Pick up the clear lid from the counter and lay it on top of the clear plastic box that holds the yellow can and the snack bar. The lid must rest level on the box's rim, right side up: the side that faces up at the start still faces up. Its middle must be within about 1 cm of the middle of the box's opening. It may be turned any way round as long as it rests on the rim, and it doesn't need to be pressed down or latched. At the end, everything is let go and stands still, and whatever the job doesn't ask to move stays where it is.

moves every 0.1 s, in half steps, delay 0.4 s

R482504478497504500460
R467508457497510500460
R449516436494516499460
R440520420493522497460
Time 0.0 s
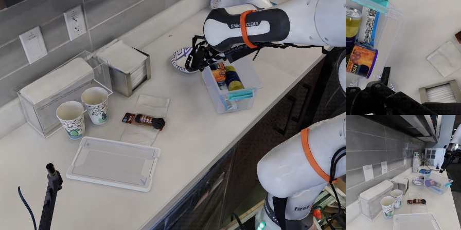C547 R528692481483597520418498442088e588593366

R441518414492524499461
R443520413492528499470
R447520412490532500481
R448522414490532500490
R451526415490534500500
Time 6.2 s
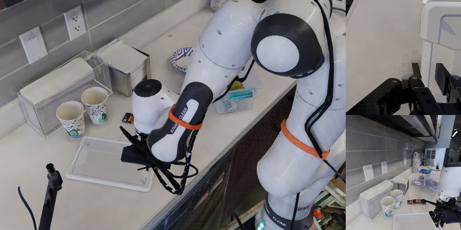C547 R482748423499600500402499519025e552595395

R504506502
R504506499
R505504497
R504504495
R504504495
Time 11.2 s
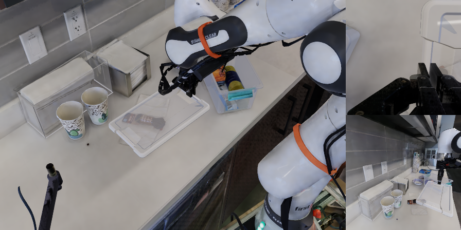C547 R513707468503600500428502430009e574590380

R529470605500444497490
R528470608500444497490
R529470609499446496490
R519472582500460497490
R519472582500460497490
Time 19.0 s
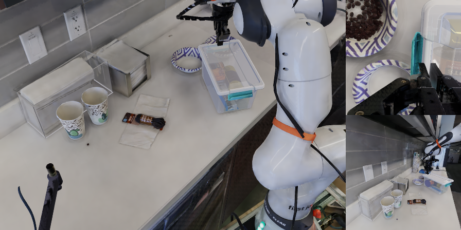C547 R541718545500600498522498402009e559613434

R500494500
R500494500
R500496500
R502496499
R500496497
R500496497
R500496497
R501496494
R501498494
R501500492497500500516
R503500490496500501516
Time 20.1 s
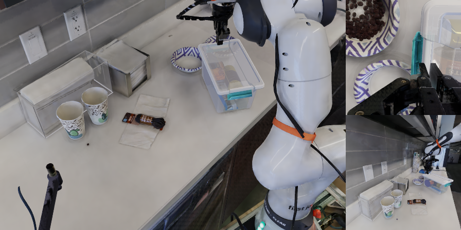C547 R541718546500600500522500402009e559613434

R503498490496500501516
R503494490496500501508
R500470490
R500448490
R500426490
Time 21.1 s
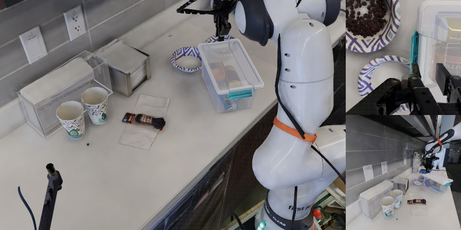C547 R541711546499600500522501402026e560611432

R506504498495500496500
R504504499495500496500
R504504499495500496500
R504504499495500496500
R505504504
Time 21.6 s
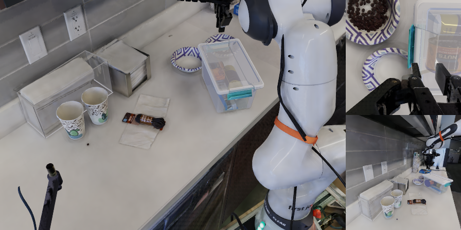C547 R540702546498600501522501402026e561608430

R505504507
R504504509
R503506508
R501504504
hold
hold
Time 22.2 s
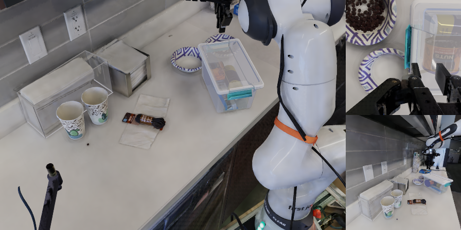C547 R541702545499600498522499403026e560609430

hold
hold
hold
hold
hold
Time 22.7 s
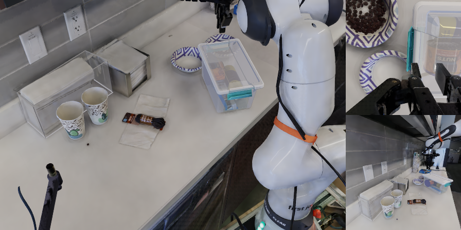C547 R541703546500600498522498403026e560610431

hold
hold
hold
hold
hold
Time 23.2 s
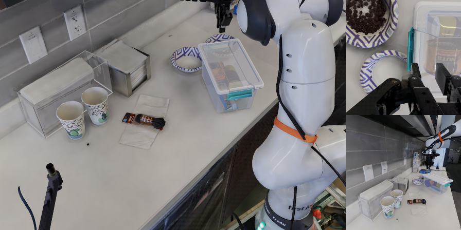C547 R541703546500600498522498402026e560610431

hold
hold
hold
hold
hold
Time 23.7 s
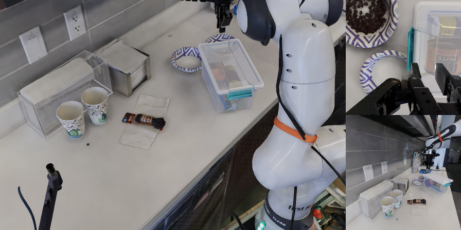C547 R541703546500600498522498402026e560610431

done
